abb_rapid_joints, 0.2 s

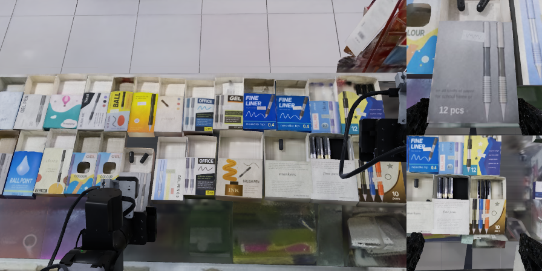R joints -6 77 72 -59 -2 -5, 316 -258 206, 44 -1 -90, -2 -100 0, 94. L joints -1 62 10 2 -1 0, 246 225 17, 63 -1 -78, -2 -100 0, 84. Camera -16 19 846, 47 6 -88, 3 -100 -5
T_ROB_R: MoveAbsJ [-6.4,76.9,71.9,-58.8,-2.1,-5.0], vmax, fine, tool0;
T_ROB_R: g_MoveTo 93.7;
T_ROB_L: MoveAbsJ [-1.2,62.4,9.6,1.7,-0.7,-0.2], vmax, fine, tool0;
T_ROB_L: g_MoveTo 84.3;

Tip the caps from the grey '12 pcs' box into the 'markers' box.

T_ROB_L: MoveAbsJ [-1.4,62.6,7.9,6.4,-1.0,-0.2], vmax, fine, tool0;
T_ROB_L: g_MoveTo 84.7;
